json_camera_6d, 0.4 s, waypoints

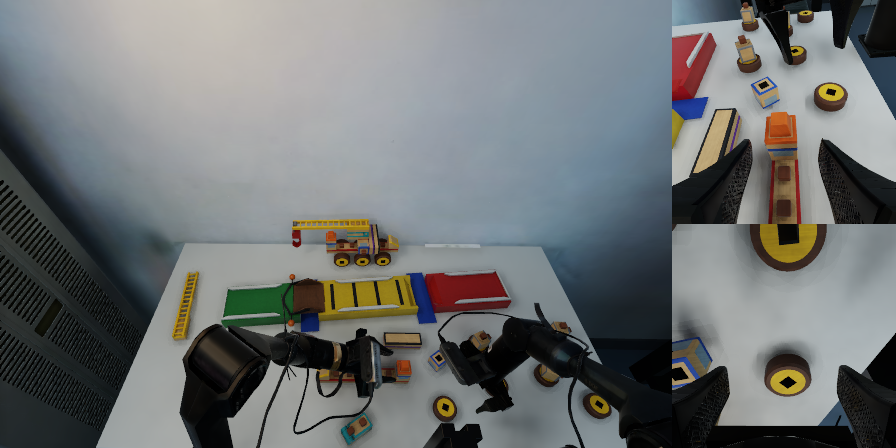R 295 365 756, -23 75 62, 34 66 -67, 81. L 119 325 781, 87 30 38, 0 79 -62, 52. Camera 872, -1 -70 -72
{"right": {"position": [0.295, 0.365, 0.756], "rotation": [0.913, -0.060, 0.404, 0.340, 0.658, -0.671], "gripper": 0.081}, "left": {"position": [0.119, 0.325, 0.781], "rotation": [0.485, -0.540, -0.688, -0.005, 0.785, -0.619], "gripper": 0.052}}

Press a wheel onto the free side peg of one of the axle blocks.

{"right": {"position": [0.260, 0.388, 0.758], "rotation": [0.918, -0.054, 0.393, 0.323, 0.674, -0.664], "gripper": 0.082}, "left": {"position": [0.119, 0.325, 0.781], "rotation": [0.483, -0.543, -0.687, -0.001, 0.784, -0.621], "gripper": 0.054}}
